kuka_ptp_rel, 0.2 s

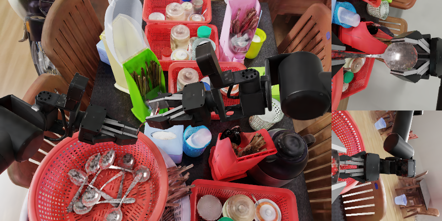R joints -85 -65 96 -125 -90 13 10, 406 -20 378, 25 90 -36, 89 -36 -27, 43. L joints -76 43 -97 -81 66 1 -72, 406 42 294, -44 -84 -31, -89 36 29, 14. Camera 142 35 880, 46 -14 -88, -30 -95 0

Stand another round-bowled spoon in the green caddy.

R: PTP_REL {A1 -0.03, A2 0.00, A3 0.05, A4 0.00, A5 -0.02, A6 0.00, A7 0.00}
R: GRIP(31.8)
L: PTP_REL {A1 -0.11, A2 0.11, A3 0.02, A4 -0.06, A5 0.04, A6 0.07, A7 -0.10}
L: GRIP(28.4)
